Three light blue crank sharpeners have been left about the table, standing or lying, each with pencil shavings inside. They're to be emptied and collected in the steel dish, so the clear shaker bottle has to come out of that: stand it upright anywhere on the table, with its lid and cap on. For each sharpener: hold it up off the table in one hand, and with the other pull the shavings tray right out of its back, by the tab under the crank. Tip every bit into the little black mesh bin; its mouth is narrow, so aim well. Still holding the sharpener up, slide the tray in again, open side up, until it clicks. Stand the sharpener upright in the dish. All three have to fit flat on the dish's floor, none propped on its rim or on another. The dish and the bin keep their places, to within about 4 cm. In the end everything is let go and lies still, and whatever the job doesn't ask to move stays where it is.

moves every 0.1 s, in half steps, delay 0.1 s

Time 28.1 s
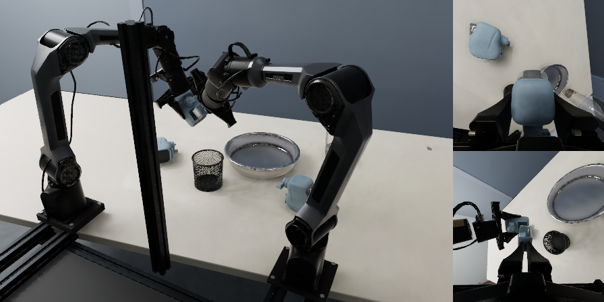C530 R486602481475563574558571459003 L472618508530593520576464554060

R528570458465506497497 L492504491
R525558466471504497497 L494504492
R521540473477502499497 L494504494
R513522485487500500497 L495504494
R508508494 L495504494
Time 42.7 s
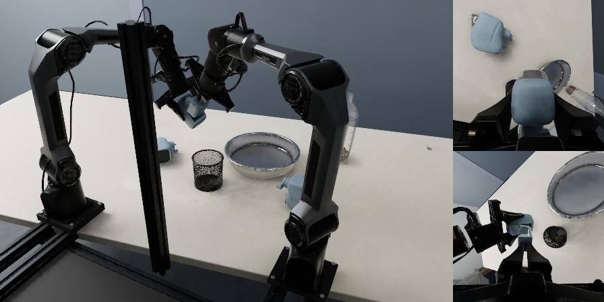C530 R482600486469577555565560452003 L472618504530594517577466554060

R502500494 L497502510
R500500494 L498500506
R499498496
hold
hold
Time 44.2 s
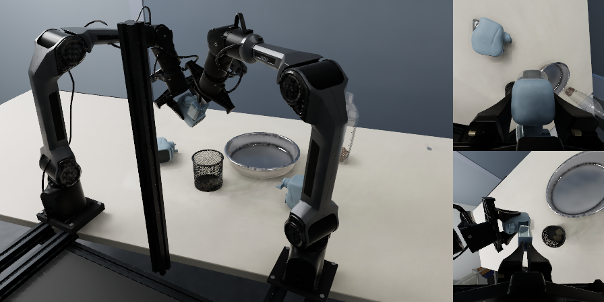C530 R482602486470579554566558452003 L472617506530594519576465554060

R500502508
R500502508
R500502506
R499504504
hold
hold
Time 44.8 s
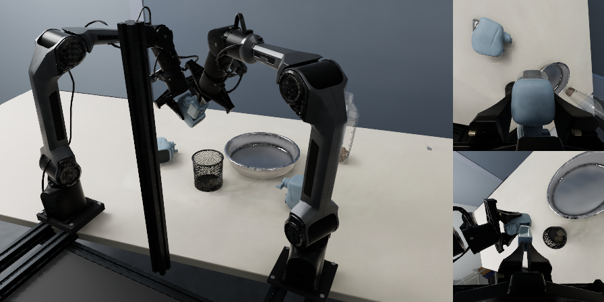C530 R482601487469578554565559452003 L472617506530594518576465554060

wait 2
R499500504
R496498507
R494496511
R493490510
R498492508
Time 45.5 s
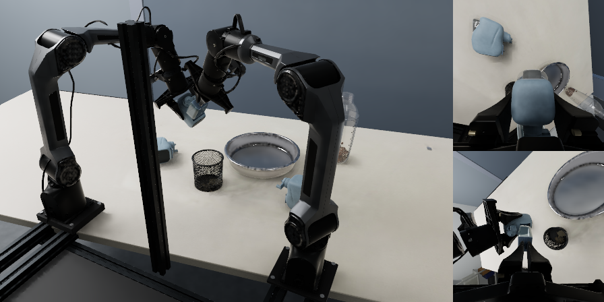C530 R481602488469578554565559452003 L472617506530594518576465554060

R500494506
R502494507
R503492509
R505492510502500501497
R507492511503500503497
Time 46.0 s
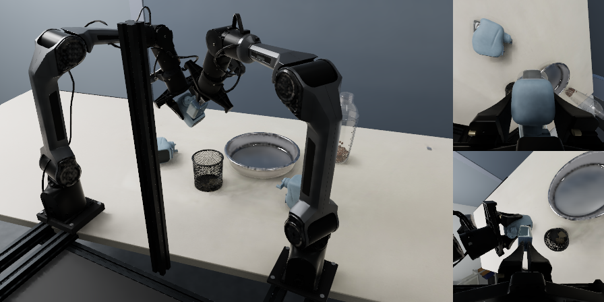C530 R481602490470579554565558452003 L472617506529594519576465554060

R508492509
R506494508505500506497
R504498508507502504497
R505500506509502505497
R505500504511506504497
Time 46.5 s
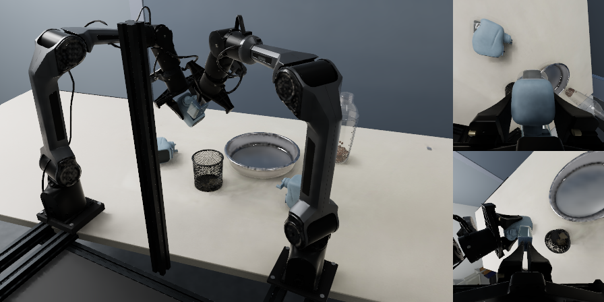C530 R481603491468577555564560453003 L472617506529594519576465555060

R504498501513506504497
R502502501516508503497
R502504501516510501497
R499506502517510499497
R497506501515510498497
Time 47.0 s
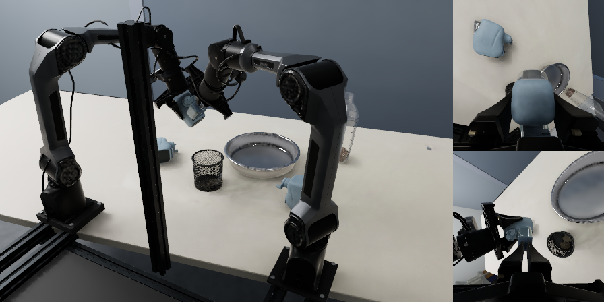C530 R481605491468572562561565455003 L471618506529594519576465555060

R499504502513508498497
R502500501509506499497
R504498499
R507494498
R507494498
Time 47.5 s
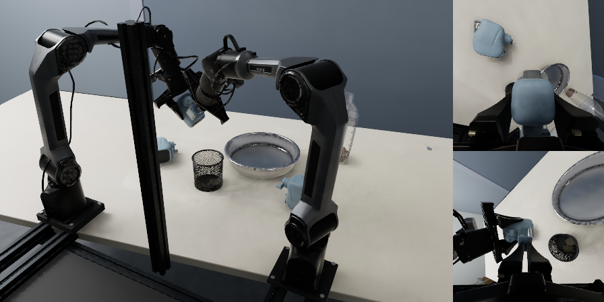C530 R480607491471568567560568457003 L471618506529594519576465555060

R507494498
R507494498
R507494498
R504494499
R504496499
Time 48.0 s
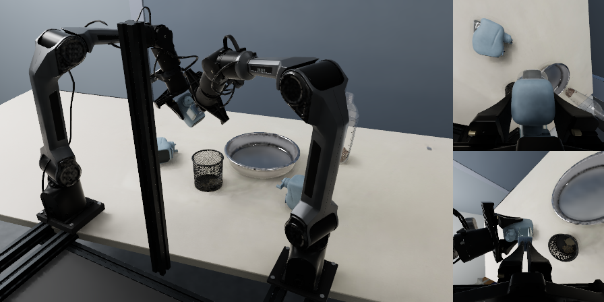C530 R480607491471568568560568457003 L472618506529594519576465555060

R504498501
R504498501
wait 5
R496508505506502500497 L501500498
R493518508511504497497 L501500496498500499490
R488526517511506499497 L500500494
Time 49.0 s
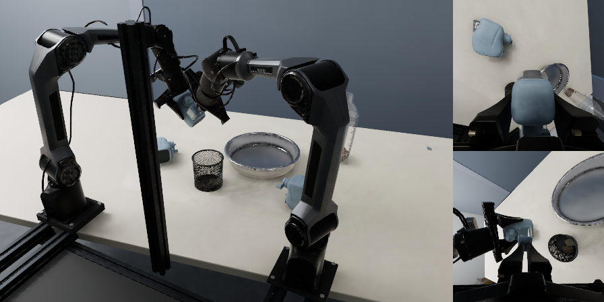C530 R480607491472567569560568458003 L472617507530594519576465555060

R484530524509504499497 L500498494
R484532531 L500500494
R485532529 L500500494
R486528523 L500500492
R487524521 L500500494
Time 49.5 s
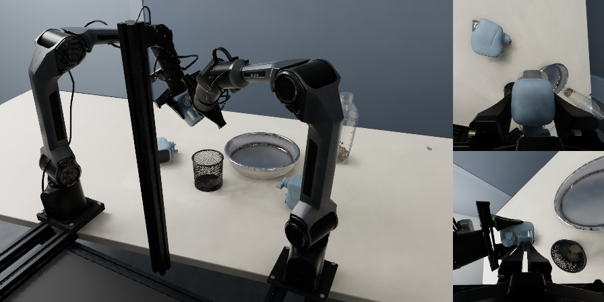C530 R479610495475563573560570461003 L472617507530593519575464555060

R488522519 L499500496
R488520519
R490520520
R490520520
R491516516
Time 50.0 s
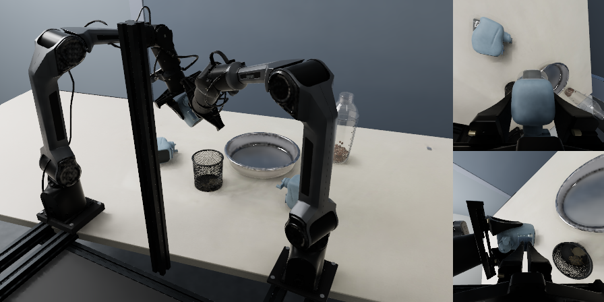C530 R478613498475563573560570461003 L472617506530594519576465555060

R494514513
R494512511
R495510509
R495510509
R495510509
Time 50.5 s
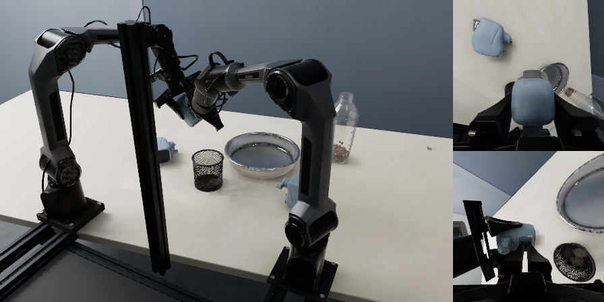C530 R477614499475563573560570461003 L472617506530594519576465555060

R496510507
R496508505 L503500497
R499508504 L504500495
R499506502 L506500494
R500506500 L506498494
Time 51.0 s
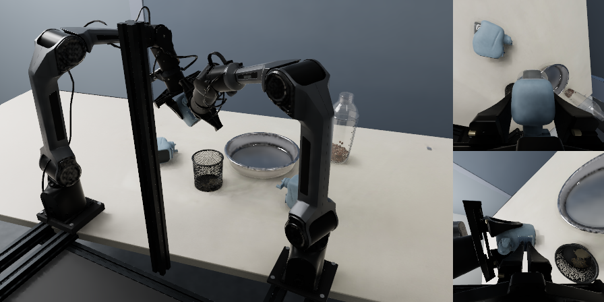C530 R476614499474563573560570461003 L471617507529594519576465555060

R500506500 L506498494
R500504500 L504498493
R500504500 L504498493
R500504500 L504498493
R500504500 L504498493
R500504500 L504500495
R500504500 L504498495
R500504500 L504498495
R500504500 L504498493
R500504500500500500516 L504498495
R500504500500500500516 L504498495
R500504500500500500512 L504498495
R496504499 L504498493
R496504499 L504498493
R497504497 L504498495
R497504497 L504498495
R500492487 L500506506
R503482476 L495514517500500500490
R511464453 L502524526504508501490
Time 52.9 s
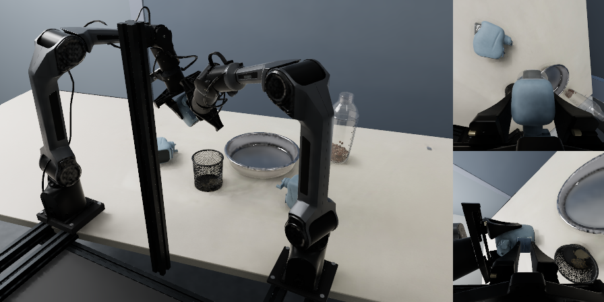C530 R477614500475563573559570460017 L471617507529594520576465555060

R518448430 L509532537510516503490
R529436396499496502500 L537536541523536507490
R534432370499494502500 L563530547535552509490
R548444354499492510500 L600520542549572509490
R561460345499492516500 L620516540560586510490
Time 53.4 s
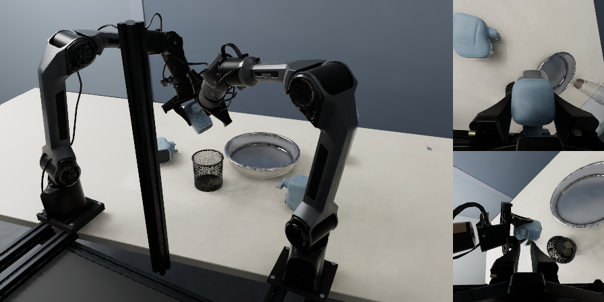C530 R484604486474562574558571461018 L480622504531594515587465534060

R568468356501494530500 L638516535570594511490
R572472370503498537500 L647518532574596511490
R562470396504502539500 L652520529579594510490
R549466417506502540500 L655518528582594507490
R535474442504502533500 L643522530578584506490
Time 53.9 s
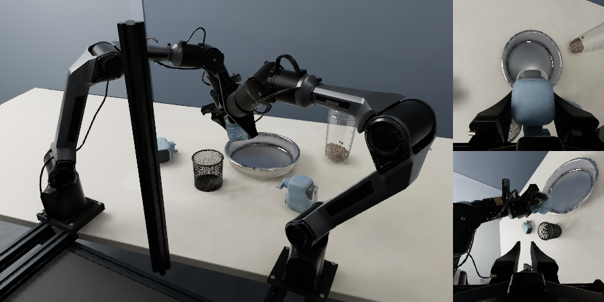C530 R499596462464554576543582463018 L510627500539588525587473459060

R522484457505500525500 L630522534575576503490
R507492471504496514500 L596530543559554500490
R498496480502496507500 L569536549547538498490
R494496486501496504500 L538532552533520496490
R494498486501494504500 L520524557523508495490
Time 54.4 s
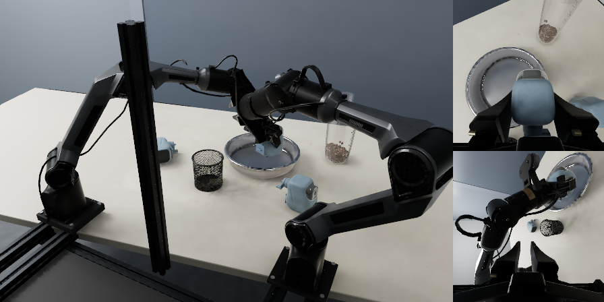C530 R503594457460547578531588463018 L532637496549581531559495420060

R494498486501494503500 L508508555519502493490
R494496486501494503500 L503502551514502494490
R495498488 L501498551514500496490
R496500492 L501494551514500496490
R495502494 L501494549512500495490
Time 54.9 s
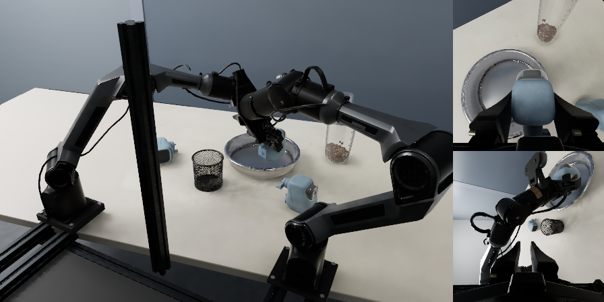C530 R503593456458546578530588464018 L533639497551580533557497418060

R497502497 L501494551512500495490
L501494544512500495490
L501494532509500497490
L501496517
hold
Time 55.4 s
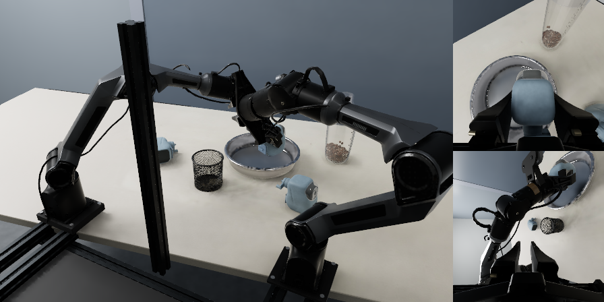C530 R502594456457547578531588464018 L534638503552577537557501418060

hold
L499504497
hold
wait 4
L511516493
L521532488498502499490
